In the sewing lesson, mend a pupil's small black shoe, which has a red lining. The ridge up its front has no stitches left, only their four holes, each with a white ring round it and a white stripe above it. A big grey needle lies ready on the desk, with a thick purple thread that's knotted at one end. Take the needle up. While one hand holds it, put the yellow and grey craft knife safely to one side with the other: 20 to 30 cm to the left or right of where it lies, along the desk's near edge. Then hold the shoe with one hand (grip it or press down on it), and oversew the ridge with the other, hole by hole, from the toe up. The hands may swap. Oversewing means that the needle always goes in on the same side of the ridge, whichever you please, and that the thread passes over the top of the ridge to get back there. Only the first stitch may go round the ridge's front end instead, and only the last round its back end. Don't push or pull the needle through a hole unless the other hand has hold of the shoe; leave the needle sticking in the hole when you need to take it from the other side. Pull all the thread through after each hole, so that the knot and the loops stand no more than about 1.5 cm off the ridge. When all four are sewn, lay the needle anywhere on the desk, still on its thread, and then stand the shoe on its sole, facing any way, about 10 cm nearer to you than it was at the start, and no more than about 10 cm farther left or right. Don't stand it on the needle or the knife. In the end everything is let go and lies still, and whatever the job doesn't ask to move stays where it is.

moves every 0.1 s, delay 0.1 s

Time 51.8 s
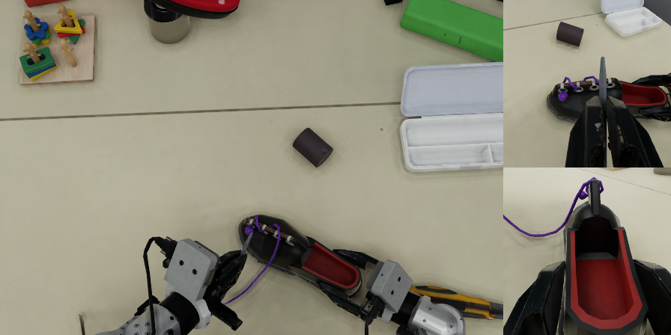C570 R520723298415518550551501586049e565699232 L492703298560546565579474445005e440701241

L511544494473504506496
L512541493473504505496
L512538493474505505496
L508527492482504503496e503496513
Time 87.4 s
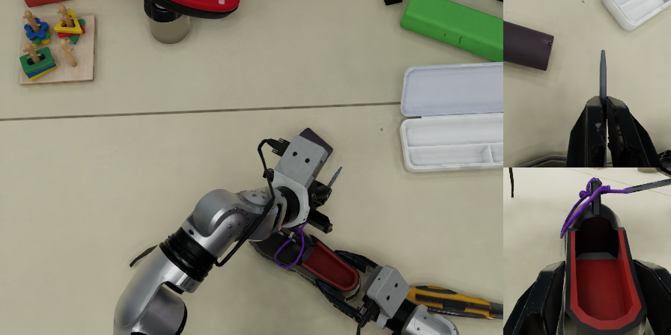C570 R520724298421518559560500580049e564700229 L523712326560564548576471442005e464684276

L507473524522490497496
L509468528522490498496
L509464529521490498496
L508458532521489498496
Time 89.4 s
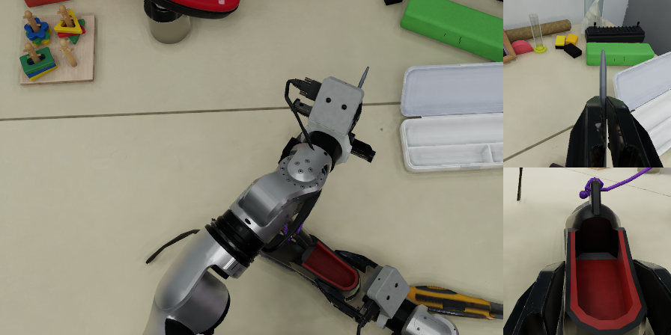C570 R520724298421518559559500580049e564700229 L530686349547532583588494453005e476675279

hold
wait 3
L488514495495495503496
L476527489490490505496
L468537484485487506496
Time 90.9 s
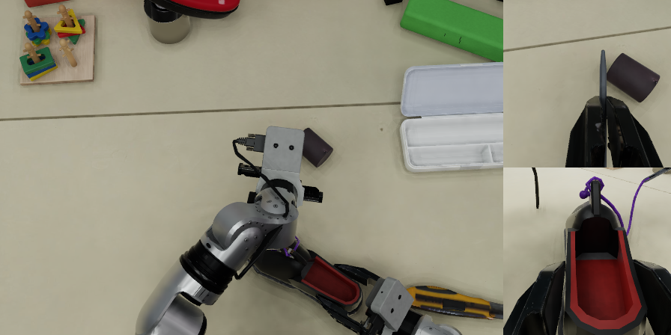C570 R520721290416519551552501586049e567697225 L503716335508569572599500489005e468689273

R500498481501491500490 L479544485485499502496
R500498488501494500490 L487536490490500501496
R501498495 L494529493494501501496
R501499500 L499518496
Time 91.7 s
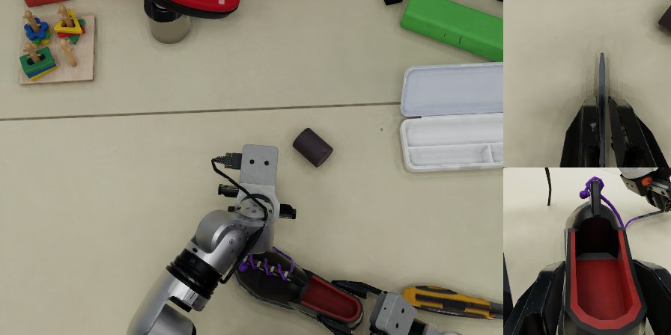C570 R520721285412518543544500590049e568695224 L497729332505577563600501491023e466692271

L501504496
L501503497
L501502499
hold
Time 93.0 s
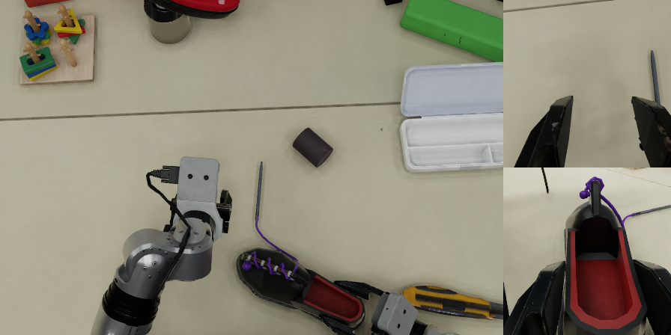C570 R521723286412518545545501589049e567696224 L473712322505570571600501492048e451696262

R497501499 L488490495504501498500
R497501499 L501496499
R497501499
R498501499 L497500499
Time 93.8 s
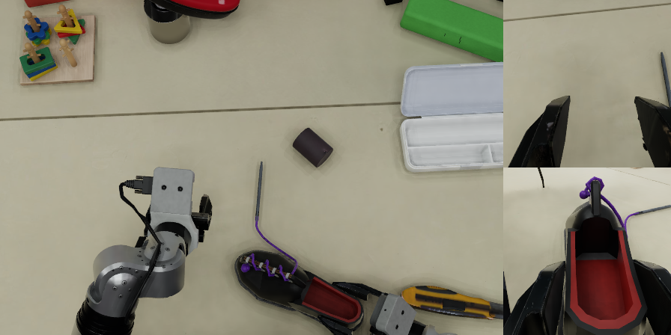C570 R520724285412518544544500590049e567696224 L471710321507568573600500491049e446696259

hold
hold
R500500500500500500522
R500500500500500500522
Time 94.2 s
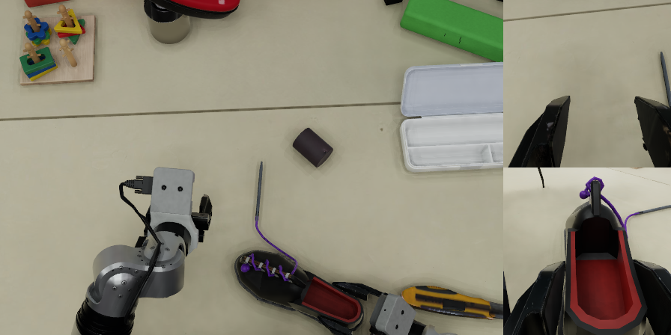C570 R520723285412518544544500590051e567697224 L471710321507568573600500491049e446696259

R500500500500500500518
hold
hold
hold
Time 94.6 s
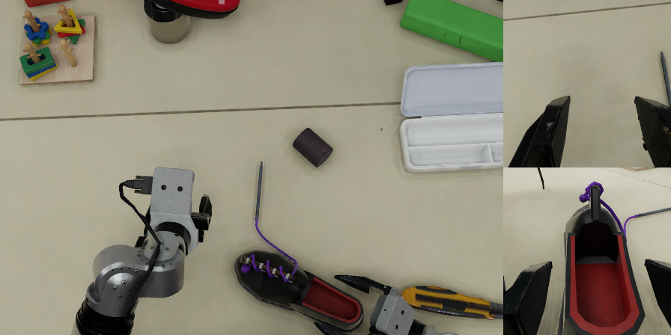C570 R520723286412517544544500590069e568695223 L471710321507568573600500491049e446696259

hold
R513485494499501500500
R526470488
R541460494498505496500
R548461503497509493500
R553465510495512490500
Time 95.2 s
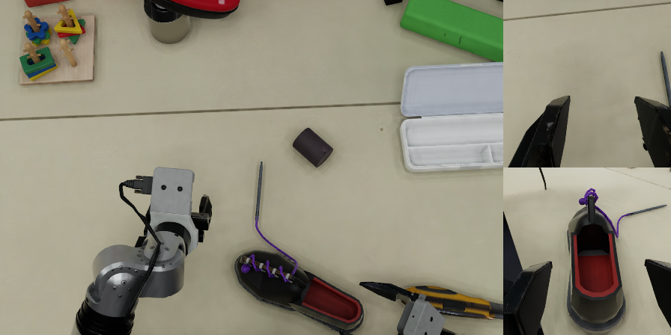C570 R534713282416527546549502587069e575684219 L471710321507568573600500491049e446696259

R555467513494514489500
R537477512497510493500
R519485509501506497500
R507493506502503500500
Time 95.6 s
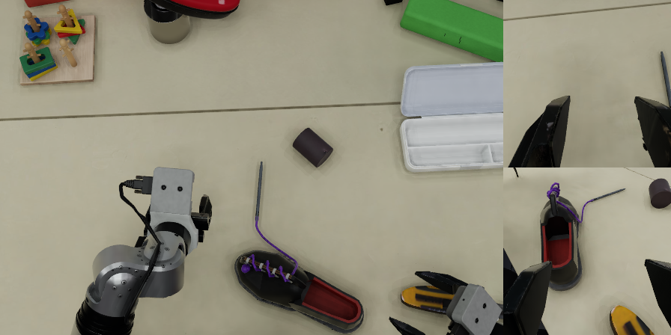C570 R544707285423536552557501582069e579675218 L471710321507568573600500491049e446696259

R505496503
R504497502
R504497502
R503498502
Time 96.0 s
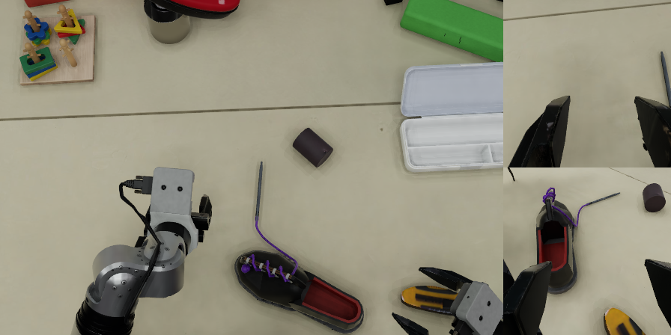C570 R545706286423535554557500582069e579675218 L471710321507568573600500491049e446696259

R502500501
hold
hold
hold
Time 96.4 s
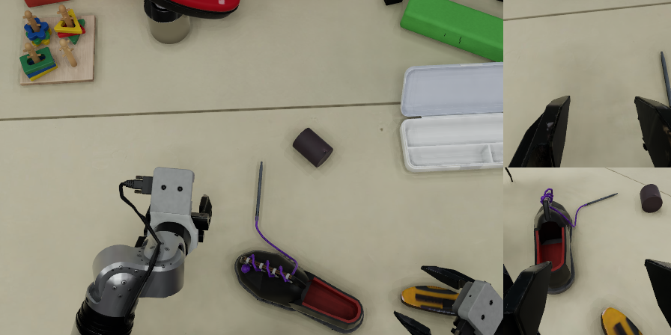C570 R546706286424535554558500581069e579674218 L471710321507568573600500491049e446696259

hold
hold
hold
hold
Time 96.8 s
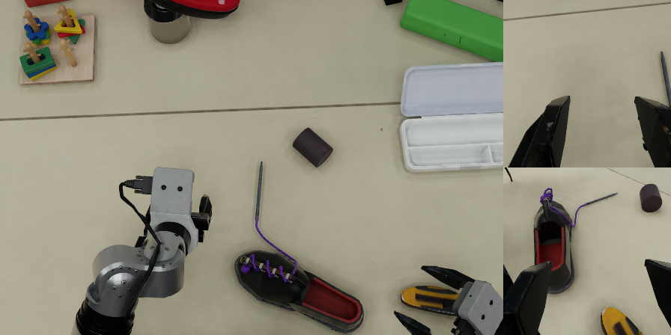C570 R546706286424535554558500581069e579674218 L471710321507568573600500491049e446696259

hold
hold
hold
hold
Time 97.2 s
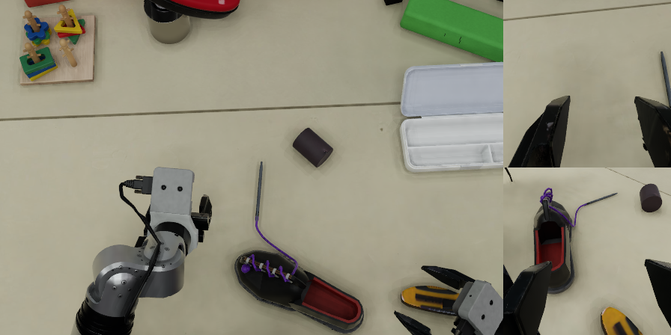C570 R546706286424535554558500581069e579674218 L471710321507568573600500491049e446696259

hold
hold
hold
hold
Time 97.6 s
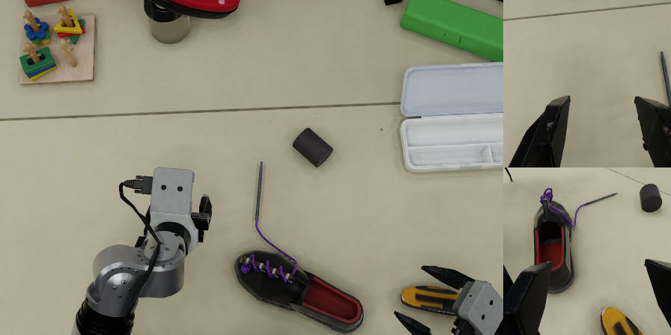C570 R546706286424535554558500581069e579674218 L471710321507568573600500491049e446696259

done
